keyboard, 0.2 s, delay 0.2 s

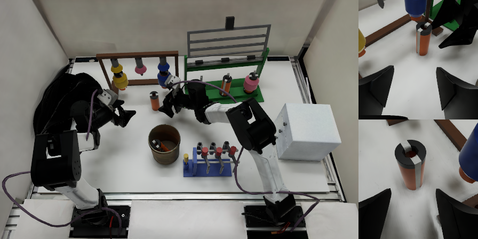R -81 894 634, -88 27 39, 41 0 91, 68. L -220 828 569, 67 14 73, 73 -1 -68, 68. Camera 954, -1 85 52, 100 2 0

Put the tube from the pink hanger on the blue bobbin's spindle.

R> a12 f1 w5 x1 L> a1
